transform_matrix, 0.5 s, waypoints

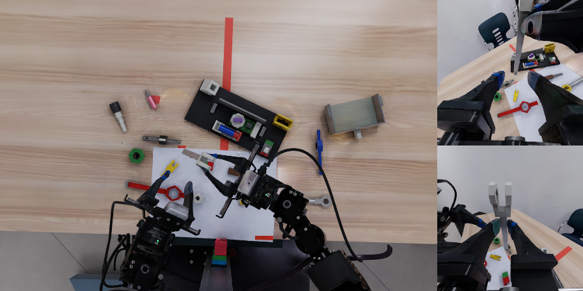R 262 53 235, 43 90 13, 90 -43 0, 12. L 221 101 184, 90 -29 -33, -40 -87 -31, 44. Camera 222 20 1209, 7 0 -100, 4 -100 0
right matrix: -0.057 0.903 0.425 0.262 -0.121 -0.429 0.895 0.053 0.991 0.000 0.134 0.235; gripper: 0.012
left matrix: 0.200 -0.398 0.895 0.221 -0.406 -0.865 -0.294 0.101 0.892 -0.305 -0.335 0.184; gripper: 0.044

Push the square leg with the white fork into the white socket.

right matrix: -0.055 0.903 0.426 0.262 -0.121 -0.430 0.895 0.053 0.991 -0.002 0.133 0.235; gripper: 0.000
left matrix: 0.187 -0.404 0.895 0.229 -0.415 -0.859 -0.301 0.095 0.891 -0.315 -0.328 0.179; gripper: 0.045
